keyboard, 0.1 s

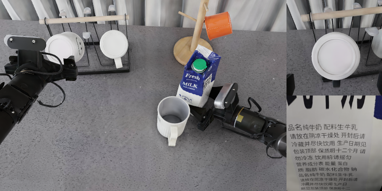R 150 645 400, -76 24 60, 62 1 78, 67. L -230 514 431, 4 49 87, 100 1 -5, 98. Camera 683, 0 85 53, 100 0 0

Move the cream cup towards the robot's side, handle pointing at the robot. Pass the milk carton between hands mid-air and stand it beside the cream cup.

R> x41
